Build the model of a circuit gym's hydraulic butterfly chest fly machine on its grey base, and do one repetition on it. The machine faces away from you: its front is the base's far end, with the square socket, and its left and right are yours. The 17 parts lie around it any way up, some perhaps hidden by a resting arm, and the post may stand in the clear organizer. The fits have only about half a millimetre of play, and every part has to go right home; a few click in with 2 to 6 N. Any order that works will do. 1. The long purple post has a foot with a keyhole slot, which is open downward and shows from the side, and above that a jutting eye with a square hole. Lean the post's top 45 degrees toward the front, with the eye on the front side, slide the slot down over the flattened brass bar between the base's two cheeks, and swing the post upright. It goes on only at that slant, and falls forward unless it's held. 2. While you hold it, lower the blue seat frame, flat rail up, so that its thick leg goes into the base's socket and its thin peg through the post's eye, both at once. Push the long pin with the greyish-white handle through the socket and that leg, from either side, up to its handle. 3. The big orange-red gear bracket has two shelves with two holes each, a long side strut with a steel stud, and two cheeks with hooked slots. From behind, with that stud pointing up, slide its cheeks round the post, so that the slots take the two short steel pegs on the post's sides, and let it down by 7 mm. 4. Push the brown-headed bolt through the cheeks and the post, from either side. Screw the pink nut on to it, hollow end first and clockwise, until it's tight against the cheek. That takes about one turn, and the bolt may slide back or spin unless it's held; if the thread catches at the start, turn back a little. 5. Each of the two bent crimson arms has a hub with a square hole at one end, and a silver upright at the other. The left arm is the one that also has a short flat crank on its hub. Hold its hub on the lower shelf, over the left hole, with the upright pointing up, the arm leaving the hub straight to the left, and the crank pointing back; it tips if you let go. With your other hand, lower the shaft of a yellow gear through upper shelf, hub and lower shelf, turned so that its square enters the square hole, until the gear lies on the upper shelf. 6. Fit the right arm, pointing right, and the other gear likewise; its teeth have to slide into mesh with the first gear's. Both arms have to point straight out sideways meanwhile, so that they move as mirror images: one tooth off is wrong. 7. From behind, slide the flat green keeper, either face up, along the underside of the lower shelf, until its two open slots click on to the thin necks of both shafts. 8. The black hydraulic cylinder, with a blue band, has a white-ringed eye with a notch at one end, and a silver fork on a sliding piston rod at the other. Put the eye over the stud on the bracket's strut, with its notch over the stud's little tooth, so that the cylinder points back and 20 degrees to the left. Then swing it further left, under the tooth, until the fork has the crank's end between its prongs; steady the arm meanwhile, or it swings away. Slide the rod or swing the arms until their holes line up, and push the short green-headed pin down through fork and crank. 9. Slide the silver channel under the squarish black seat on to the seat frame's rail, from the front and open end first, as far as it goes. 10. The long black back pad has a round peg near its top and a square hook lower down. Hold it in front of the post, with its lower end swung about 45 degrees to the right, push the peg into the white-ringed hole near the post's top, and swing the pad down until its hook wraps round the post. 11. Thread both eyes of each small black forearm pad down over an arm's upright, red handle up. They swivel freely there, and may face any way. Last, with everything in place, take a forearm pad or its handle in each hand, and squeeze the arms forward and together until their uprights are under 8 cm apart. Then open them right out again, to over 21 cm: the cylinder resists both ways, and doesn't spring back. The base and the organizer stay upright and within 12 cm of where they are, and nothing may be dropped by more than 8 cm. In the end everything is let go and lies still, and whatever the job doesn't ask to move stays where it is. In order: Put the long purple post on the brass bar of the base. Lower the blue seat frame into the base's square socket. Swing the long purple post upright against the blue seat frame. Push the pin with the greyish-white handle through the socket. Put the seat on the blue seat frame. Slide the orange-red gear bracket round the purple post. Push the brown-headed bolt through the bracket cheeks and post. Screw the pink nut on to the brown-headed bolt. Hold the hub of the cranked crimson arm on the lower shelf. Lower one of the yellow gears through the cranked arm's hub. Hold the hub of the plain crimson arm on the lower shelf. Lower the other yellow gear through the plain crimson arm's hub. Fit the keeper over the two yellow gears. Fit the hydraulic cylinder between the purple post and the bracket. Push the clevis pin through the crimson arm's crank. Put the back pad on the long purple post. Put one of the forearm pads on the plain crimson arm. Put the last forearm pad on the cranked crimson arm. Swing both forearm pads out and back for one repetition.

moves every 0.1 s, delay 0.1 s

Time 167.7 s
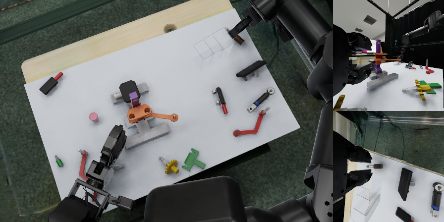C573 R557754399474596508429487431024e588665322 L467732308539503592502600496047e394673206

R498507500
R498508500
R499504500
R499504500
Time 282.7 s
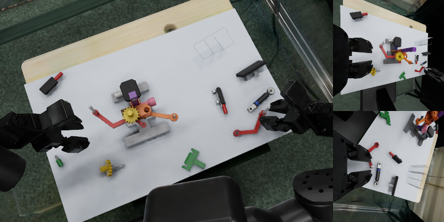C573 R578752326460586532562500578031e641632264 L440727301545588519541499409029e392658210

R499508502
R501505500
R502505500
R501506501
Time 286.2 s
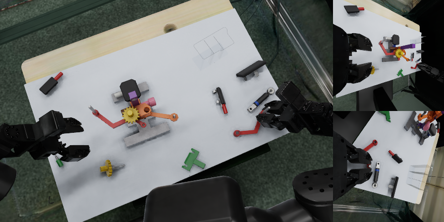C573 R576756328460586532562499579016e642636267 L441731297557580521538498407047e392661202

L501525474502503482500
L500526473502503482500
L499518483501500490500
L499516484500500492500
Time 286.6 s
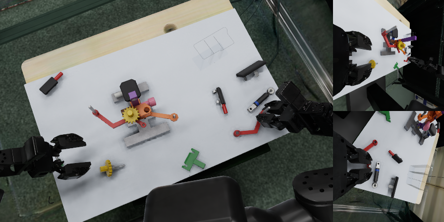C573 R576756328460586532562499579016e642636267 L442740288575563522533494406051e393665195

L501512486502502489500
L500517483501501489500
L501511490501500494500
L501509491500501495500
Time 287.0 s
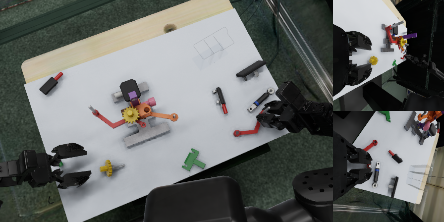C573 R576756328460586532562499579016e642636267 L442744282582552522530493405051e393668195

L501506493501501494500
L501509491500500495500
L501507492500501495500
L501506493501501495500
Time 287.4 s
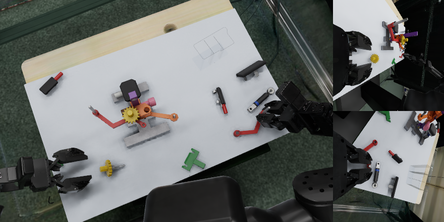C573 R576756328460586532562499579016e642636267 L443747280586546522529492405051e393671195

L501507495501500496500
L501505495
L501503496500500498500
L500503496501501497500
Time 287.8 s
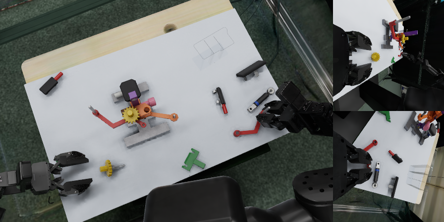C573 R576756328460586532562499579016e642636267 L443748278588541522528492404051e394673197

L500503497
L501502498
hold
hold
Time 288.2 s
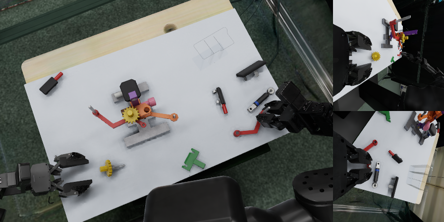C573 R576756328460586532562499579016e642636267 L443749277589539522527492404051e394674197

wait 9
L508504502499499500478
L514507504499499500478
L516507502500500500483
L513506502500500500493
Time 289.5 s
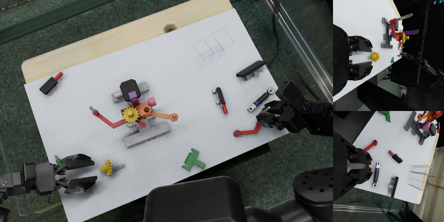C573 R576756328460586532562499579016e642636267 L446751278589539523528492404033e394674198

L507504501
L506503501
L507503501
L508504501
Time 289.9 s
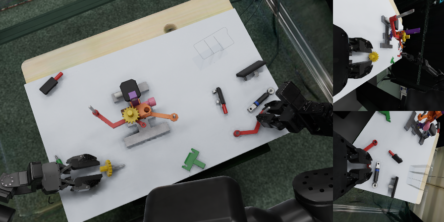C573 R576756328460586532562499579016e642636267 L449752279589539523528492405030e394675199

L507504501
L507504501
L507504501
L505502500
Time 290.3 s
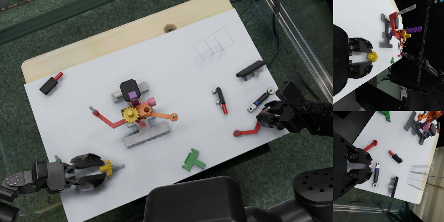C573 R576756328460586532562499579016e642636267 L452753279589539523528492404029e394676199

L502501500500501500470
L500501500500500500470
L500501500500500500480
L500501500500500500485
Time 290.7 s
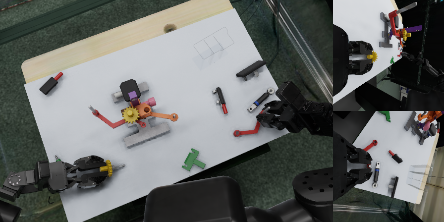C573 R576756328460586532562499579016e642636267 L453753280589539523528492404015e395676200

L500501500500500500485
L500501500499500500485
hold
hold
hold
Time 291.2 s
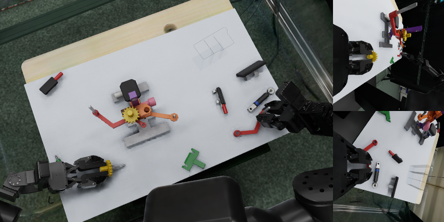C573 R576756328460586532562499579016e642635267 L453753280589539523528491404016e394676199

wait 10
R501484499 L500483500
R501466499 L500465500
R485454516502500502490 L503448508504502506490
R472454527502500503490 L508442513507503513490
R468463529503499503490 L510446516508504513490
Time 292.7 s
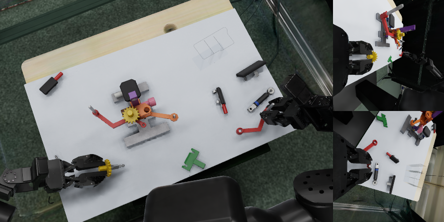C573 R575745328461587530564502577016e641631263 L454741280587545521527492404016e393669194

R470473526503498502490 L510455514506504511490
R472477524 L511461513505504511490
R481483518 L507473509504503506490
R479484517502498502490 L508476509504503506490
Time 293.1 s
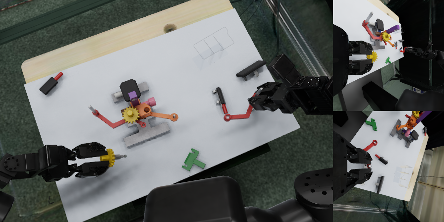C573 R564736336460586530562502578016e641635269 L458726285579558519523502403016e393662192

R473485517501498502490 L511475510503504509490
R466481522502498503490 L515467514505506511490
R479486515502499502490 L509478510504504507490
R478487514502498502490 L510481510504504506490
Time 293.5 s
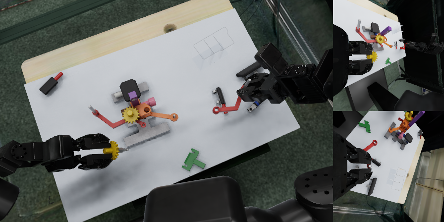C573 R555732340458586528561504579016e640641277 L461719288573567517518506402016e392660195

R470488514501497502490 L512481512503504509490
R462485517501496503490 L517475514504506511490
R477488513 L511483509503504506490e500501520
R476489512502498501490 L511486509503504506490e501502522
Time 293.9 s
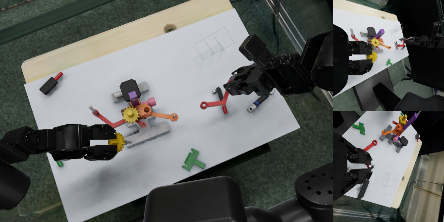C573 R545729344456586526557504582016e636652287 L465712292564575516512511401016e391658204

R469491511502497501490 L514488511502505509490
R460489511501495503490 L519483514503507510490
R477490510501497501490 L511487509502505506490
R475492507502497501490 L511490509502505506490
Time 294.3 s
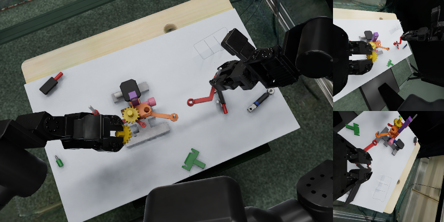C573 R533727347454586524552504585016e628664298 L470707297555582513503514401016e393657217

R468495506502495501490 L512492513501505509490
R460496503501493501490 L517491514502507511490
R477495506502497501490 L510493509502504506490
R477501503502496501490 L510496508501504506490
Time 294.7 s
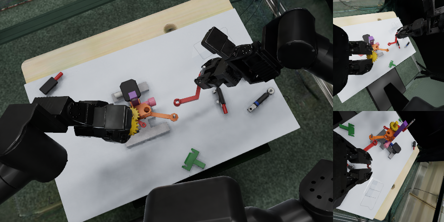C573 R522727347453586521546503589016e618671306 L474705302545588511495515401016e396653230

R471508501502494500490 L512498511500506510490
R464511495501493500490e475505516 L517496512500508511490
R471505496501497500490e481499513 L517498515500508512490
R475498495 L518501518500509515490
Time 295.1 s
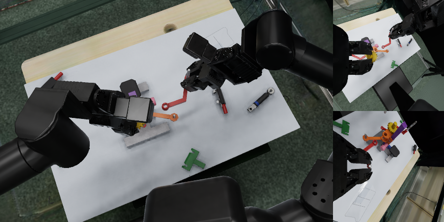C573 R511732346453586520539500592016e610674311 L479704307533594508485514402016e403648242

R484495499 L519505517499511516490
R492495501 L517507516498511515490
R497496503 L510505509499506509490
R496496502 L508505507499506508490
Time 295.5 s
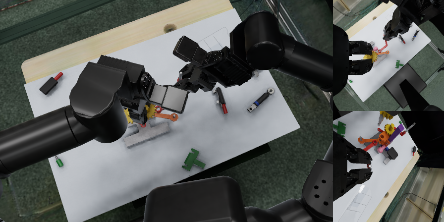C573 R506732345453586519539500592016e607674313 L485707314514599503470507405016e416641258

R496495502e502491501 L507507508498507510490
R497496502e503490501 L509508507498507510490
R498495503 L505504504499504505490
R497496502 L499502503
